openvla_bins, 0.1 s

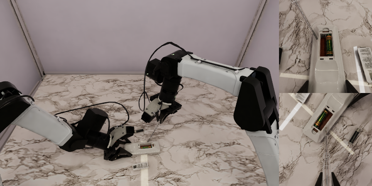R 81 103 696, -16 84 51, -70 -47 54, 13. L -42 214 698, 81 38 45, 11 64 -76, 51. Camera 628, 1 -76 -64

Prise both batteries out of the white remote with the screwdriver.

127 130 130 128 128 128 0 129 129 127 127 129 129 28
